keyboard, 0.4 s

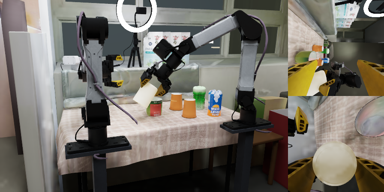R 24 205 1041, -63 77 15, 77 58 25, 70. L -112 130 1121, 71 2 70, -1 -100 3, 93. Camera 353, 0 22 98, 100 0 0

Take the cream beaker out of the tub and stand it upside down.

R> a7 f12 s20 i6 l15 x3 L> f2
